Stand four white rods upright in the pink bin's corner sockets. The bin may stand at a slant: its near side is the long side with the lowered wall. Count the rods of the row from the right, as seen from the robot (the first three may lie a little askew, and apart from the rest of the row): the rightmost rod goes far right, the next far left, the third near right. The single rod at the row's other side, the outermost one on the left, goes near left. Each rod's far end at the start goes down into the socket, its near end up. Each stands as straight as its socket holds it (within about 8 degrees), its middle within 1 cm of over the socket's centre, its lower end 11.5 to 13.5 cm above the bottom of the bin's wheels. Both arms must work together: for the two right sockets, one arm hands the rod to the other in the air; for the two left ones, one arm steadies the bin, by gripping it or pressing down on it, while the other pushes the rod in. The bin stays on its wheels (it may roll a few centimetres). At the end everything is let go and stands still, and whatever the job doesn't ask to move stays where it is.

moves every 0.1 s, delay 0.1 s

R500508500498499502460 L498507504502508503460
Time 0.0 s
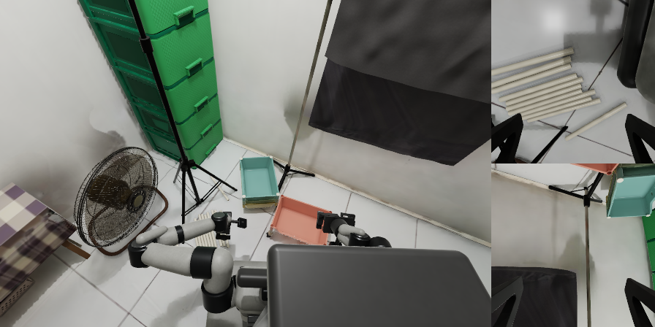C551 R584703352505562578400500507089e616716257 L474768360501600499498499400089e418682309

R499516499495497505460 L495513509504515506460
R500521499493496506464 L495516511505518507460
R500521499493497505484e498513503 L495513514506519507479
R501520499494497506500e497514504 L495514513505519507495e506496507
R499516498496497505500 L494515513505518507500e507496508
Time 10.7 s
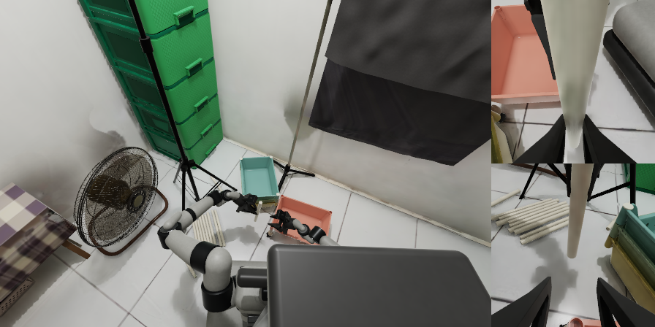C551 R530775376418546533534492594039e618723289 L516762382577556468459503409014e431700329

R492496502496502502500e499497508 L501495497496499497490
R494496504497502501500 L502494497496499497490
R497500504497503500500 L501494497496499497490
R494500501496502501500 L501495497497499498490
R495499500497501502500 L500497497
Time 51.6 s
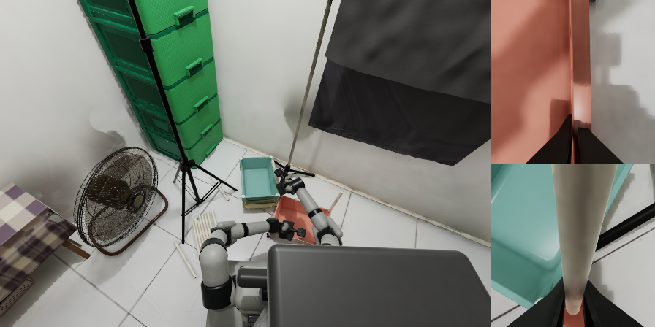C551 R550782431473586543585500553015e585722333 L568812369548587494464513407003e474727338

R502509501500501499490
R498505502502500500490
R499503500507500504490
R503503496512501507490
R510506491514502509490
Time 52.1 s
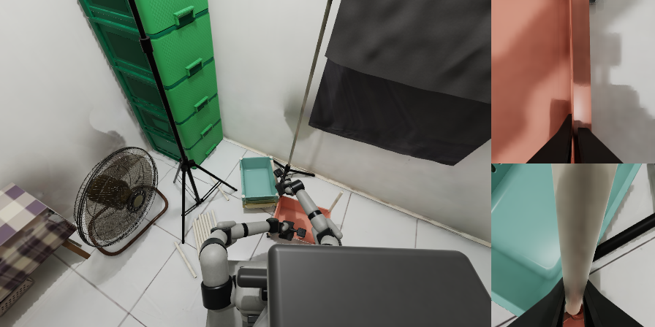C551 R548781433468579552584499554015e587726329 L568812369548587494464513407003e474727338

R514510489513502509490
R514512489512502508490
R512510491511502508490
R510510491508502506490
R510513491507502505490e504517478
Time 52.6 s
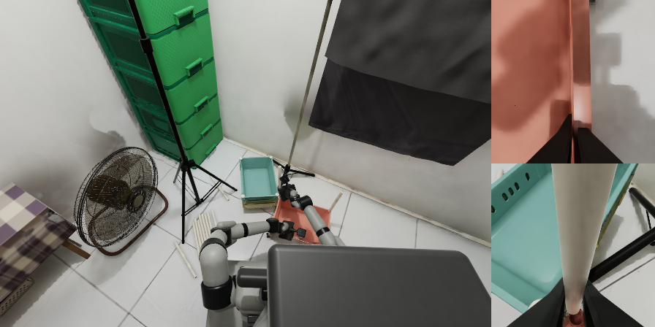C551 R550782430458559569585499553015e595736316 L568812369548587494464513407003e474727338

R509514491507501505490
R509516490507501505490
R507515491502501502490
R506515492
R506515493497501498490
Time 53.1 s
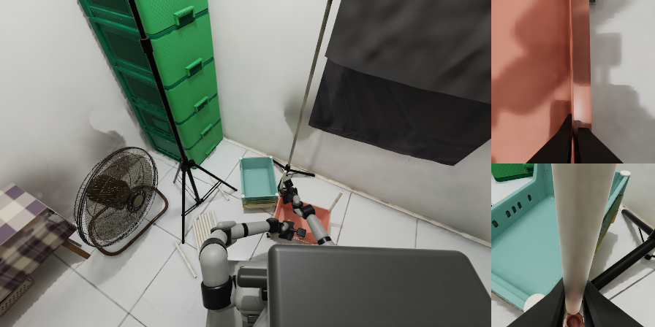C551 R552781429454546576585498552015e595741309 L568812369548587494464513407003e474727338

R506514494497501498490
R506514494497501498490
R506514494497501499490
R506514494497501499490
R506513494497501499490
R505505494497501499490
R505497494497501499490
R505489496
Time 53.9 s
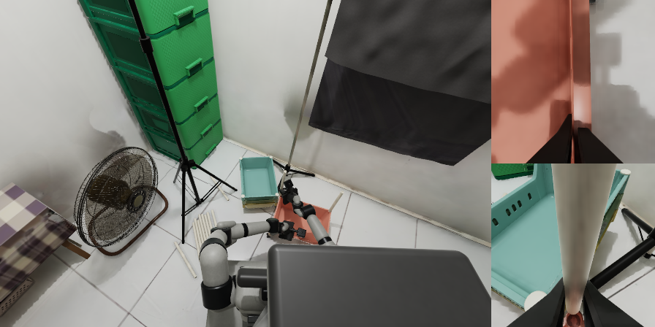C551 R552781428455548575585499552015e596741309 L568812368548587494464513408003e474727338

R503482499
R502475502
R501470504
R501479504
R501486506
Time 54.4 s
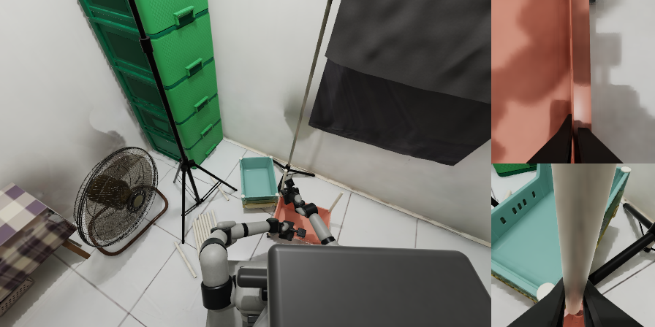C551 R553776426455551574585500552015e599739308 L568812368548587494464513408003e474727338

R500490505
R500491505
R500491505
R500490505
R500492504
R500495502
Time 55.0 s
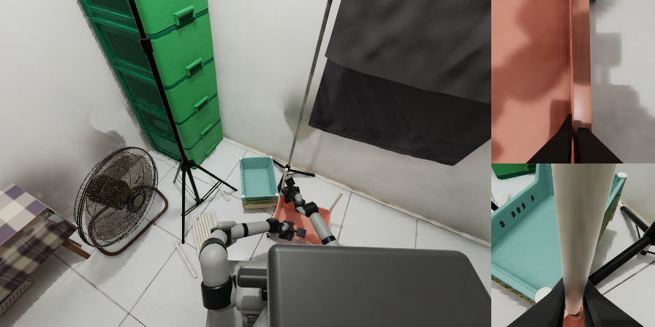C551 R553774427456550574586499552015e599738308 L568812368548587494464513408003e474727338

R499497501
R499498501
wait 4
R496499506493500496490
R492498511487500492490
R487491517486499490490
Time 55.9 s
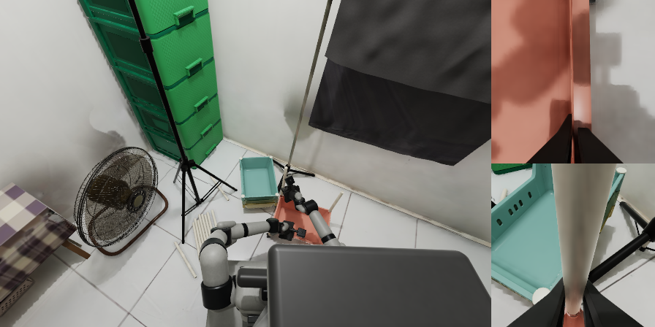C551 R553775429459559569586500551015e597735314 L568812368548587494464513408003e474727338

R485490518487499490490
R487495516485499490490
R487496515485499490490
R486496515485498491490
R485497514486498491490
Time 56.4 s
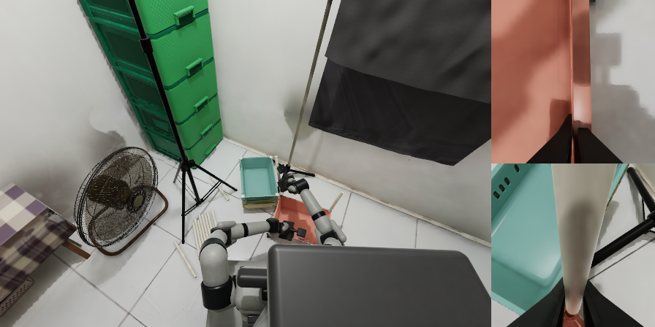C551 R549773437471581550586500551015e587722332 L568812368548587494464513408003e474727338

R488497508492498494490
R492501501497498498490
R499510496
R505518493
R504517493
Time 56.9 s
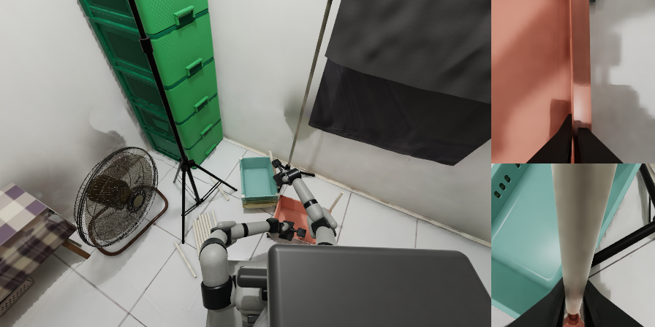C551 R546773439473586544585500552015e579714339 L568812368548587494464513408003e474727338

R505515494
R505514495499500498490
R505514495
R504512496
R504509497
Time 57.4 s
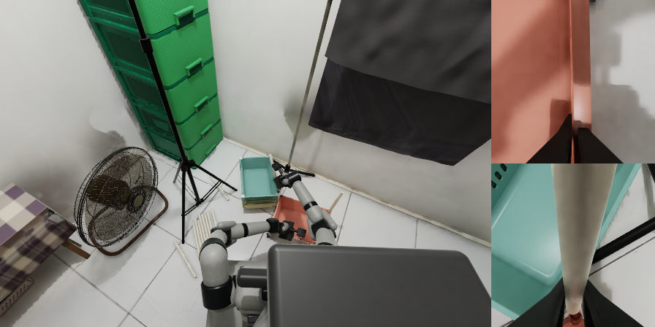C551 R546776438474586543585500552015e579716338 L568812368548587494464513408003e474727338

R504507498
R504506498
R503505498
R503504498
R502503499
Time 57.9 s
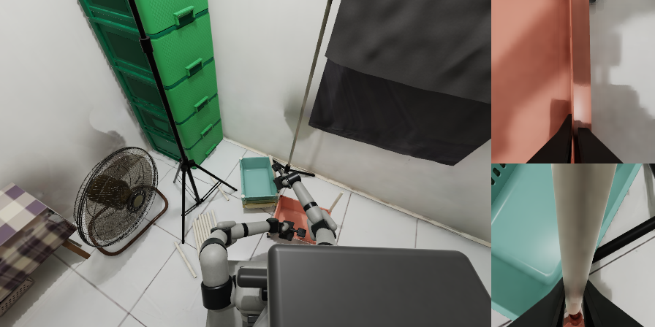C551 R547778437474587543585500552015e579716338 L568812368548587494464513408003e474727338

R501502499
hold
hold
hold
hold
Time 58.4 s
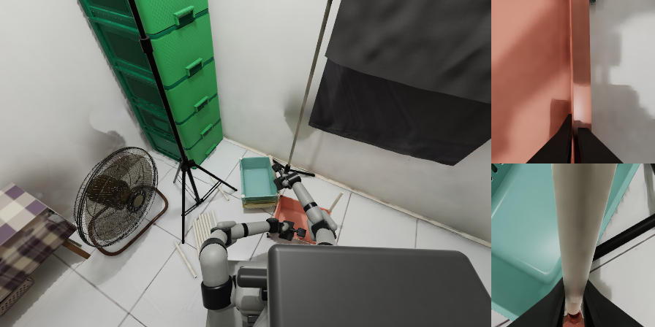C551 R547778437475587543585499552015e580717338 L568812368548587494464513408003e474727338

hold
R504502496
R508503491
R509505487
R508506485
R505507487
R504507490
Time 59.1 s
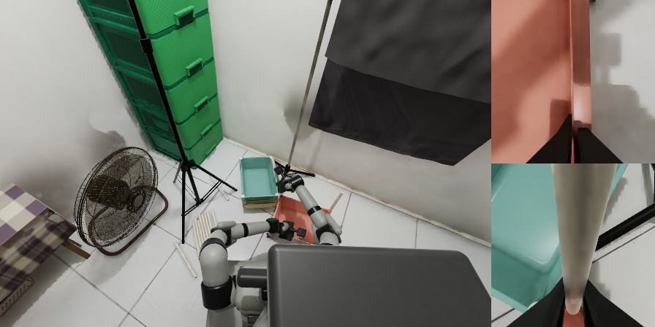C551 R551780432475586544585498552015e585720334 L568812368548587494464513408003e474727338

R503508493
R501507494
R499507496
R498507498
R497506500
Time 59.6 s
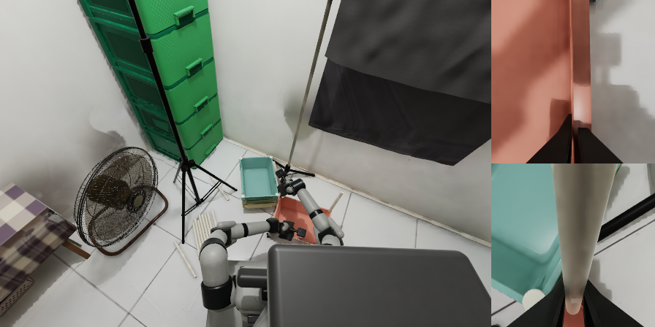C551 R552783430475587543585498552015e586722332 L568812368548587494464513408003e474727338

R497506501
R496505502
R496504502501500502490
R498502500506500506490
R499501497511500509490
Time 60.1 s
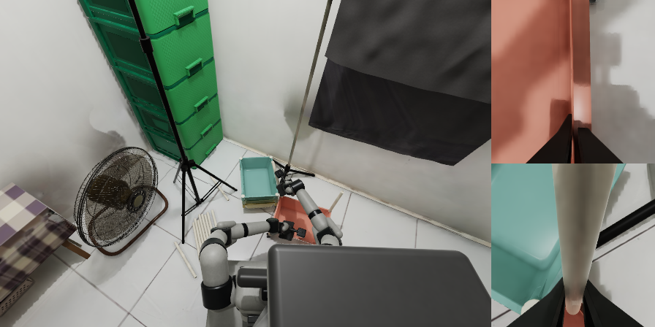C551 R550784432473584547585498553015e587724330 L568812369548587494464513407003e474727338

R505503493514500510490
R506504491515500511490
R505505491513500511490
R505506492512501510490
R504505493509501507490e505518478
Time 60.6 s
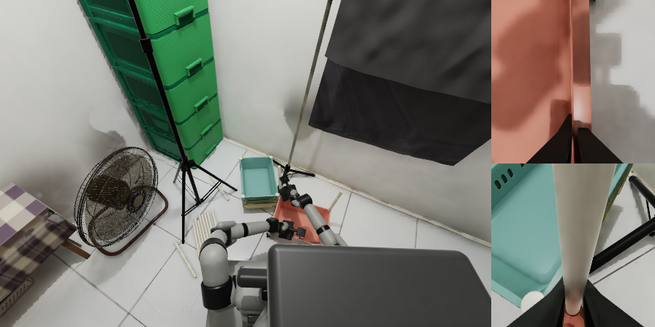C551 R552784429460563567585498552015e595735317 L568812369548588495465514407003e474727338

R504507493507501506490 L501500498
R503507494508500506490 L501500498
R504507495508499507490
R503504496504499504490
R502501499
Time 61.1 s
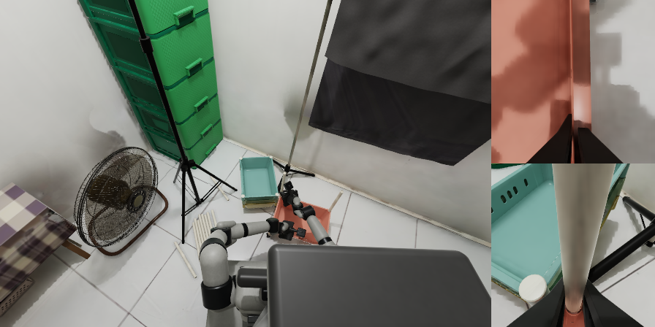C551 R554786427456549575586499551015e596741309 L568812369548587494465513407003e474727338

hold
hold
hold
hold
hold
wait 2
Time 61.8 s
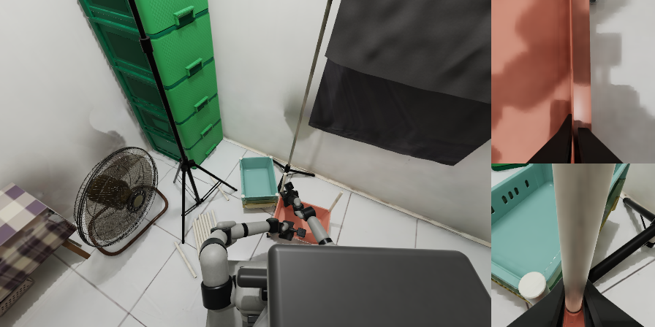C551 R554786427455549575586499552015e596741308 L568812369548587494465513407003e474727338

R500506500
R499513500
R500512500500500500514 L500500501500500500538
R498506499500500500510 L500500501500500500538
R498503499500500500509 L500501500500500501529
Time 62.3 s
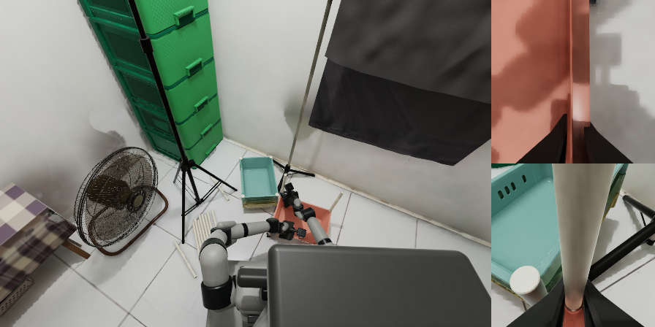C551 R554789427456549575586498552019e595742309 L568812369548587494465514407022e474727338

R498502499 L499501500500500501509
R498502499
R498502499 L498501501
R498502499 L498501501
R502499494 L491487501
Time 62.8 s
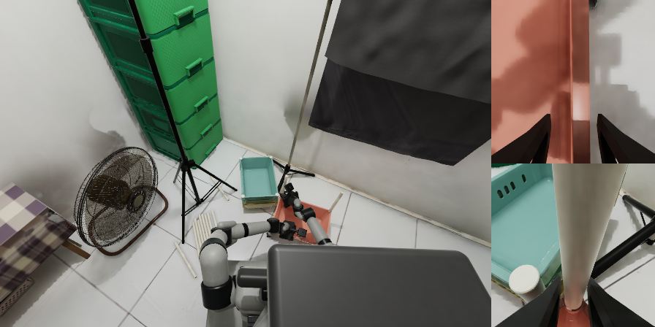C551 R554789427456549575586498552023e596742308 L569812368548587494464513408040e473726338

R506496489 L485474502
R508496489 L484475504
R511497490 L479478506502500501500
R512495489 L476475504501501502500
R512494490 L478477505
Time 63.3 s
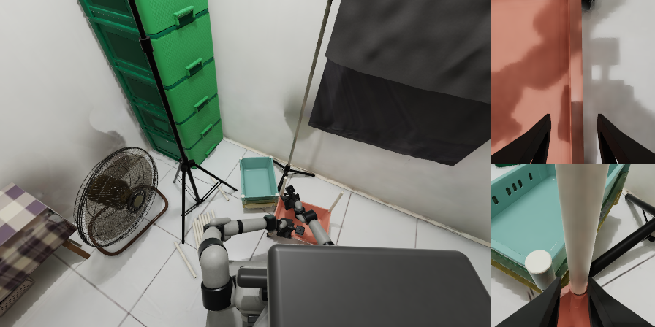C551 R556787422454549574585499553023e599741304 L562800368548587493463513408040e465719339

R509496489499500500500 L473482507504503504495
R505496488499499500500 L467486504505505506495
R504494487500498500500 L461487505506506508500
R504494487500498500500 L460487508507506509500
R503494486500497500500 L461488507507507509500
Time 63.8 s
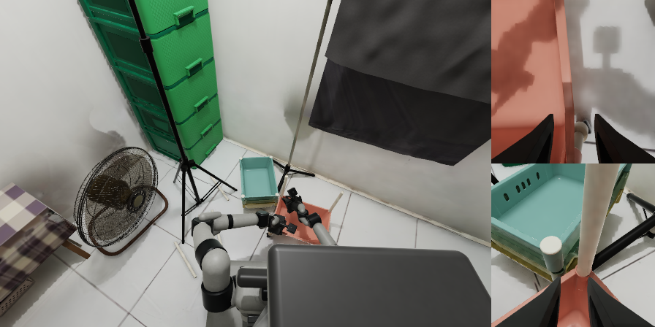C551 R557786417453549573584499555023e603740300 L549793369540591496456515412035e456710340

R501494486500497500500 L461488506507507508500
R501495491 L474492505505504505500
R498495491500497500517 L473492505505505506500
R495494489500496501517 L469491504507507507500
R493493487500494501511e505499491 L461489505508508508500
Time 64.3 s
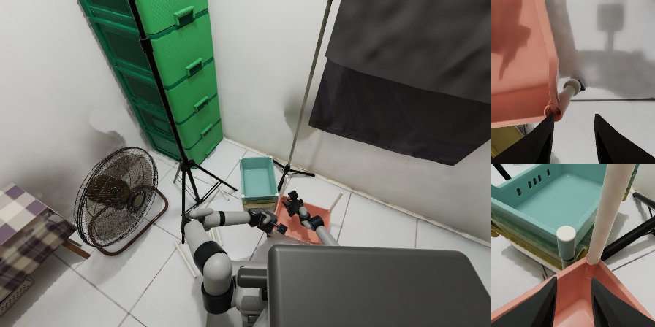C551 R556784411449549571581499559038e607738296 L533788371528596501443518420035e448698339

R496496491500496500500e503500493 L472492507505504506500
R495498490500496500500 L473493505505504506500
R493497488500495500500 L470494503506507507500
R490496486500494500500 L460494504507508509500
R493497491500496500500 L472495507505504506500
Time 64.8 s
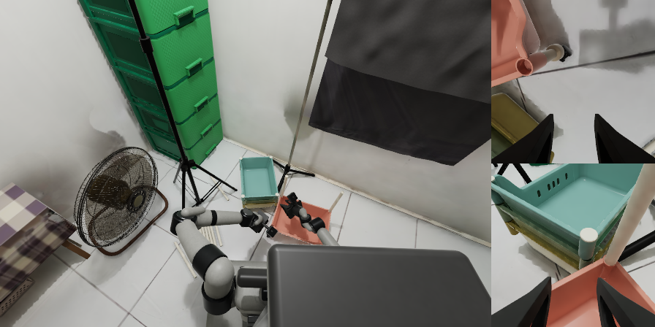C551 R553782406444549567577499564039e608737293 L519786372519598508434518427035e443689336

R491497489500495500500 L473497506505504506500
R490497487500494500500 L471499503506508507500
R487496484500493500500 L461500503507508509500
R493498490500495500500 L473498505505504505500
R492498490500495500500 L476500506505504504500
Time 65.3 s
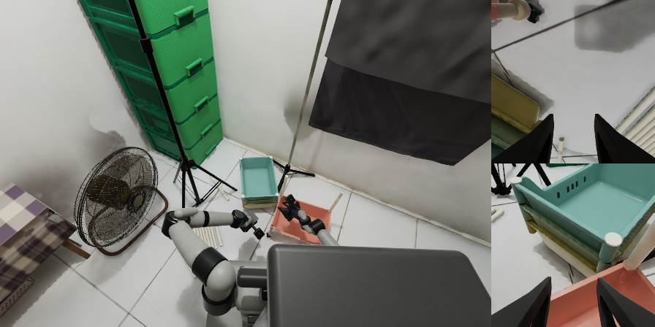C551 R548780401438548562571499571039e610735292 L501786375506599516425515436035e438682331

R491497488500494500500 L472503505507507506500
R488496485500493500500 L463506504508508508500
R492498489500495500500 L474503504505505505500
R493498489500495500500 L476503507505505504500
R491497487500494500500 L472506507507507506500
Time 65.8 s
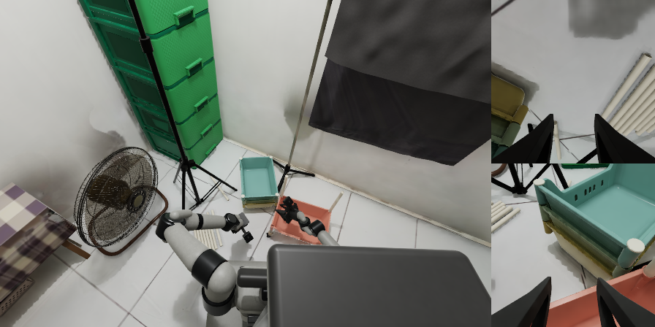C551 R544779397434548558565499576039e612733291 L490788376500597524417513446035e436679328

R488496485500493500500 L463511505507507508500
R492497489500495500500 L475507504505504505500
R492498489500495500500 L477505506505505504500
R490497487500494500500 L473508506507507505500
R487496485500493500500 L463513504507507508500
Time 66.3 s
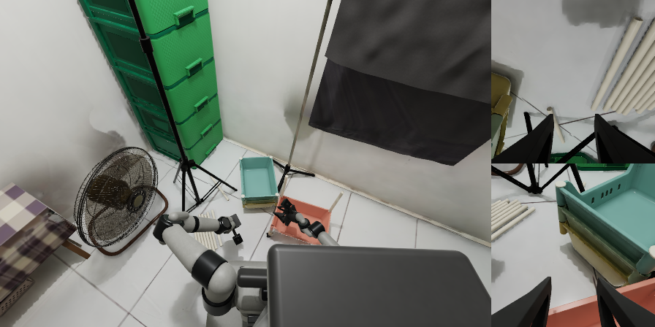C551 R540778392429547552558499581039e613732290 L476793378492594534410508457035e435679326

R492497490500496500500 L474508504505504505500
R493497490500496500500 L479508504504505504500
R491497487500494500500 L474511505506507505500
R488496484500492500500 L465516503506507507500
R492497489500495500500 L479511500503504504500
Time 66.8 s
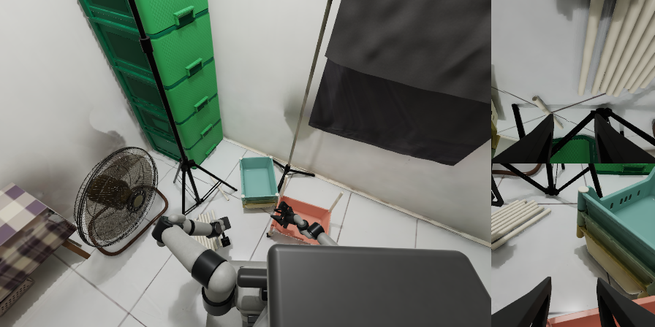C551 R535776386424547545551499586039e614730290 L460799380485589544406501466035e434681326

R492496489500495500500 L492514504502503502500e496515500
R490496487500494500500 L497519508503503501500e498521502
R489496486500493500500 L494524504
R493496491501496500500 L496518498
R495497492501497500500e504490504 L504512503
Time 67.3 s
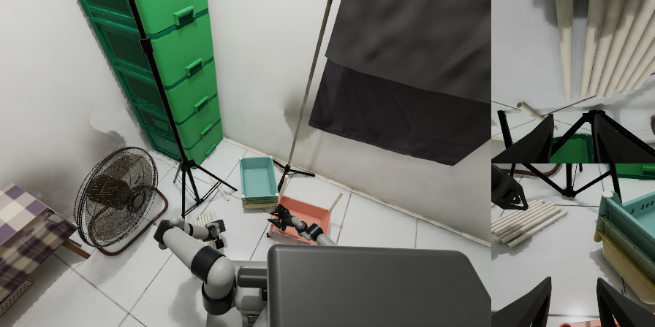C551 R531775382421547539544499590039e615729289 L454808381482587545406498467035e433688326

R494497492500496500500e504489505 L506509508
R497497495500497499500 L505510507
R500494500 L504509503
R498496497501498499500 L505507503
R497497497 L505505505
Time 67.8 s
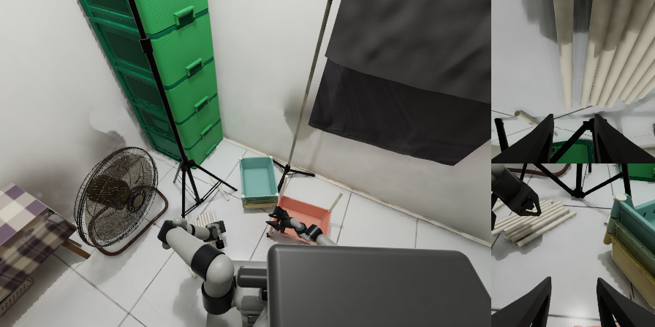C551 R529775379419547536540499591039e616726290 L456812383483587546405499468035e434692328

R497498496500498500500 L504505505
R497497496e503491505 L504505504
R497497496500497500500e503490506 L505504504
R500496500 L504504503
R503497502 L504502503
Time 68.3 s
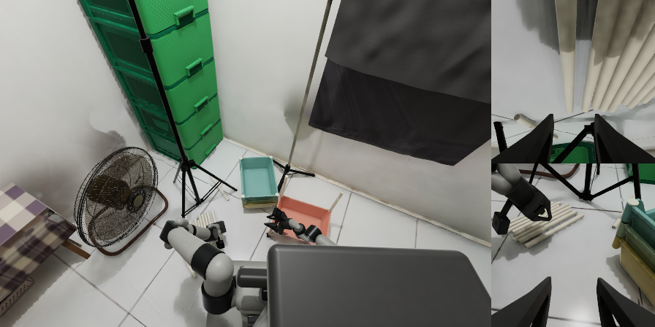C551 R526775376418546533537500593039e616725291 L456814383483587546405499468035e435694329

R501498501 L504500503
R501498501 L504499503
R501498501 L504499503
R501498501 L503499502
R501498501
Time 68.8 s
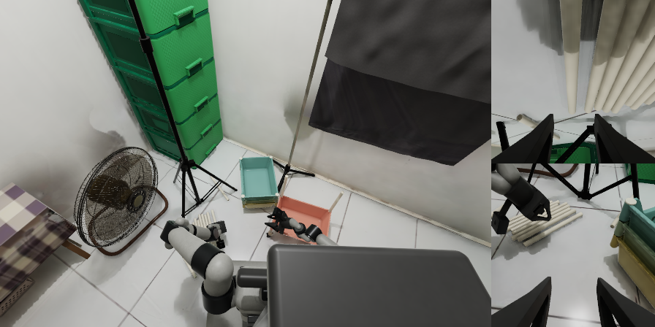C551 R527775377418547533537499593039e616724291 L457815384484587546405500468035e435695329

R501498501
R500498501
hold
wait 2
L498512508
L497524514
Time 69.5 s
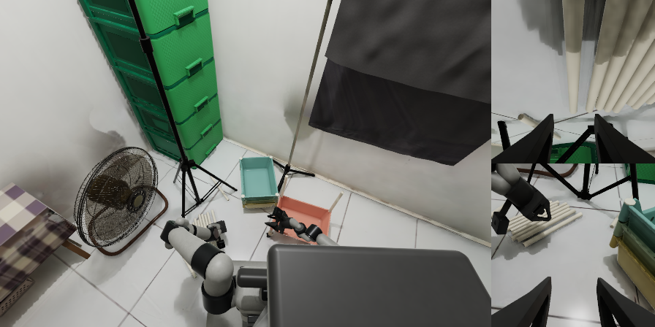C551 R527774377418547533537499593039e617724292 L457815386485587547405500469035e436697329

L498521508
L502521501
L500519505
L498518508
L500513502
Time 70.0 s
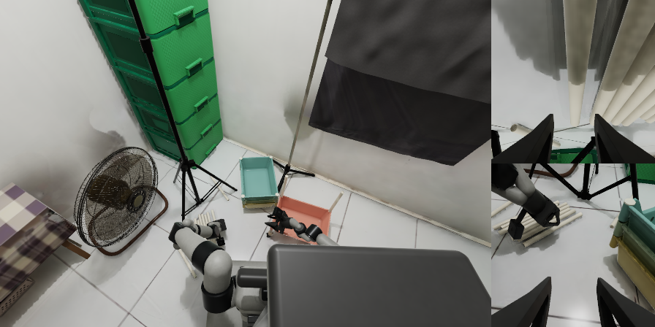C551 R527774377418547533537499593039e617724292 L455824392484586548405500468035e440705331

L501512500
L500511501
L499510502
L500509500
L500508500
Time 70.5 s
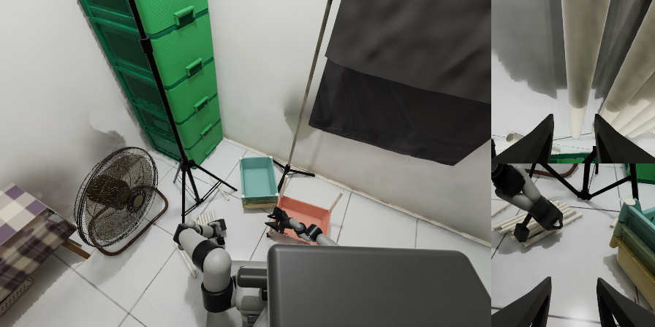C551 R527774377418547533537499593039e617724292 L455829393484587548405500469035e443709332

L500506499
L500505499
L501506498
L500507498
L500506498
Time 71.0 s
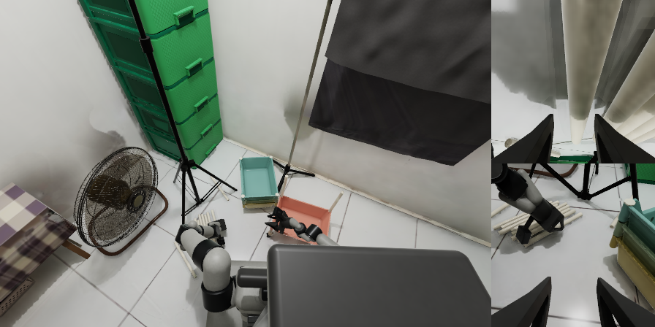C551 R527774377418547533537499593039e617724292 L455831394485587548405500469035e444711332

L500504498
L500502498
L501501498
L500501498
L500501498
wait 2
L499501499500500501466
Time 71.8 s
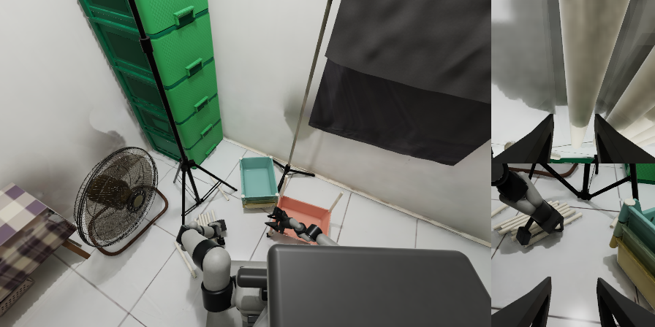C551 R527774377418547533537499593039e617724292 L455832394485587547405500469035e444712332

L499500499500500501466
L500500500500500500480
L499500500500500500487
L499500500500500500487
L500500500500500500487
L499487500
L500474500
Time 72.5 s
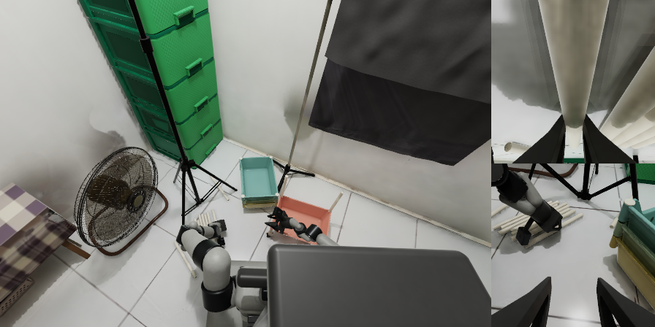C551 R527774377418547533537499593039e617724292 L456831393486587547405500470014e443709332

L498459503500499500490
L495450507500498500490
L504449504495495495490
L514453500490492490490
L520458500488491488490
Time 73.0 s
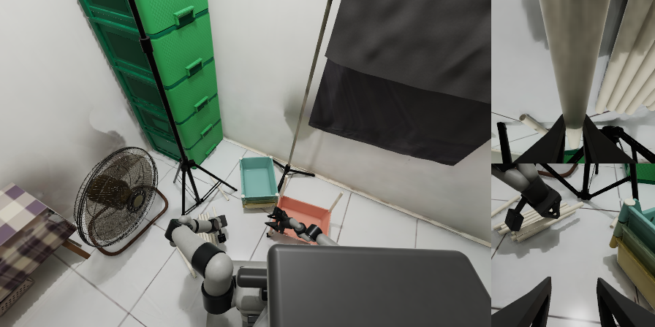C551 R527774377418547533537499593039e617724292 L461811391491592538406505465014e438694331

L521462501488492488490
L521466498488492488490
L522467497487491488490
L523467497487491487490
L523467499488492487490
